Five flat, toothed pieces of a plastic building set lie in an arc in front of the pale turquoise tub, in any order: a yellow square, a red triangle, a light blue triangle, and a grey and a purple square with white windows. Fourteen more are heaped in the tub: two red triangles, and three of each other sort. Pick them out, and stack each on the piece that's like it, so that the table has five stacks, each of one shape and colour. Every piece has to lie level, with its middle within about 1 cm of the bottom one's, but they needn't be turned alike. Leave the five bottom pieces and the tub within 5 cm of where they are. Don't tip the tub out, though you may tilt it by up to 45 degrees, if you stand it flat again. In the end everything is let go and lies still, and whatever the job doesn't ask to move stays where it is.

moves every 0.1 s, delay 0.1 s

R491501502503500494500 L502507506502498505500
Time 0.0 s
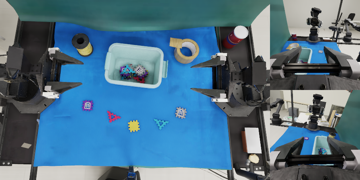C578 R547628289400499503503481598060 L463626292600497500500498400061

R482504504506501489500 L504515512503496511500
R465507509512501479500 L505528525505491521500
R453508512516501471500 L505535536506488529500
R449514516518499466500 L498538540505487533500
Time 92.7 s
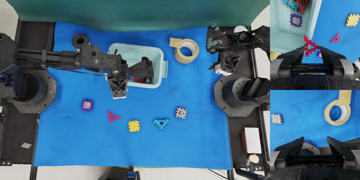C578 R579660315479597507519497598060 L486669292497600501508502400042

L476529441499521500500
L477537446499519500500
L479542450500518500500
L483542462500514500500
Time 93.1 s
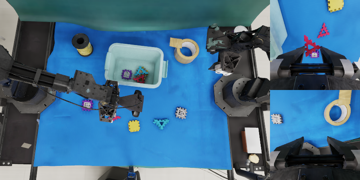C578 R579660315479597507519497598060 L478679273498600501483501401042

L487542472500510501500
L491533485500506501500
L493524493500504501500
L495514498
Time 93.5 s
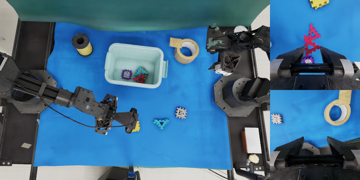C578 R579660315479597507519497598060 L475691264498600501472500404042

L495509498
L495505497
L495505498
L495505498
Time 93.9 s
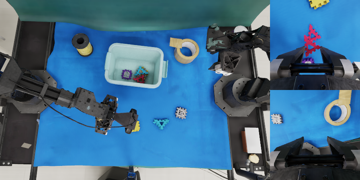C578 R579660315479597507519497598060 L475692264498600501472500404042

L495504498
L496503498
L499501499
hold
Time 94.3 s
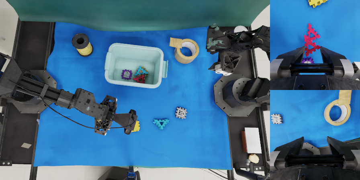C578 R579660315479597507519497598060 L474693263498600501471500404042

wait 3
L505503498
L510507495501500500500
L513511493502500499500
L515514493502499498500
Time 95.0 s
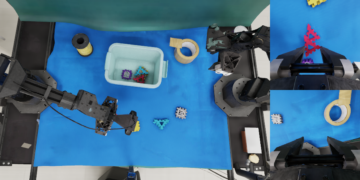C578 R579660315479597507519497598060 L475696263496600502470501404042

L512515496
L509513498
L508507498499499497500
L506504499
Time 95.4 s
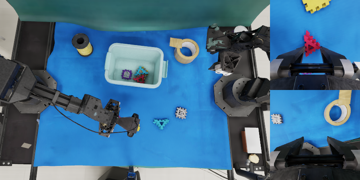C578 R579660315479597507519497598060 L477702262496600504470502405042

L504502500
L502500500
hold
hold
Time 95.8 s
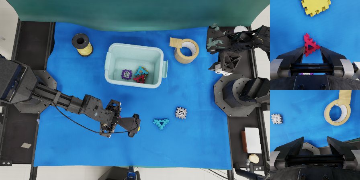C578 R579660315479597507519497598060 L478703261498600503470502405042

hold
R489500500500501500500 L501499501500499500520
R479499500500502500500 L501499501500499500520
R457498501500505499500 L501498501500499500513
R442497501500507498500 L501497500
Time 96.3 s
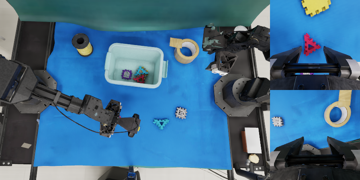C578 R574661315480598507523498597060 L478703261498600503471502404060

R433499501499509497500 L499489502
R431500502500511498500 L498480504500499499500
R431502503500512498500 L487467518500496497500
R432505503501513498500 L477458532500493495500
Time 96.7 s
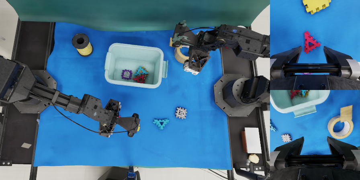C578 R552662316485599507536499593060 L476700262497600503471502404060

R433509502501513498500 L469457544500491494500
R434512501501513498500 L465462548500489494500
R437518501501513498500 L463466549500488494500
R439523502501513498500 L462468548500488493500
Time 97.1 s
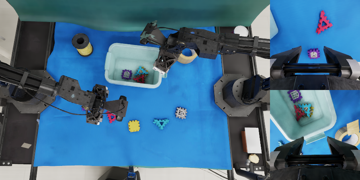C578 R529668317491599508552498585060 L466686276503600503482503402060

R447533501501512498500 L461470548500488493500
R454539501502511499500 L460472548499488494500
R468537500502508500500 L459474549499489494500
R479533499502506501500 L459474548499489494500
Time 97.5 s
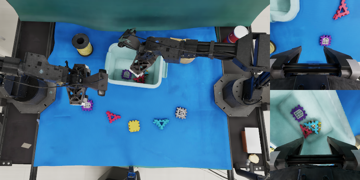C578 R512683318497600509565495576060 L453675292512599503497504400060

R489519500502503502500 L459475548499489495500
R493509499502501502500 L459476547498489496500
R495499499 L465481541498491497500
R497494499 L471485534498493498500
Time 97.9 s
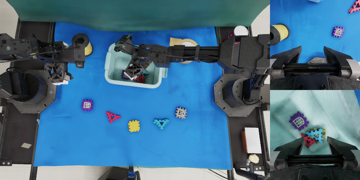C578 R509693318499600509568494573060 L439665309519598504509502400060

R497491498 L480491522498497500500
R497491499 L488494514
R498490499 L496496507
R497489498 L501496504
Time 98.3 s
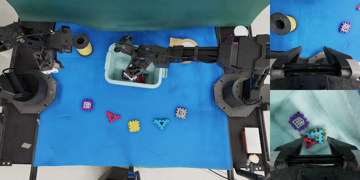C578 R509694318499600509568494573060 L432663317519598503513501401060

R497490499 L503496503
R498491499 L503496503
R499492501 L503497503
R499494501 L503497504
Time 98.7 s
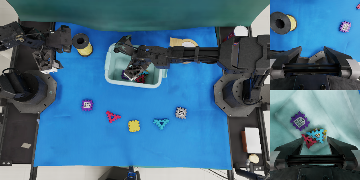C578 R508693318498599510568494573060 L431662317519598503513501401060

R500497500 L503497503
L502499502
hold
hold
